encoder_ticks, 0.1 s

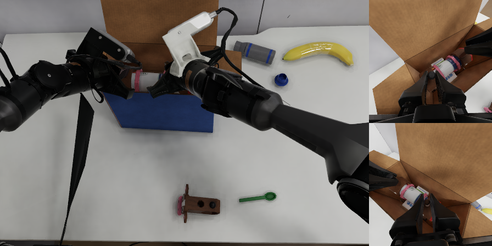R joints 46 107 -77 -45 18 49, 398 41 217, 65 42 -64, 55 -83 1, 13. L joints -13 91 -55 -44 20 61, 400 158 201, 58 -40 -72, -58 -81 -2, 17. Camera -11 -21 851, 40 5 -92, 1 -100 -5
2566,3271,1176,1538,2250,2609,13,1902,3078,1417,1544,2278,2738,17

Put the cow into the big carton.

2571,3268,1173,1539,2255,2610,24,1903,3080,1421,1550,2288,2741,31
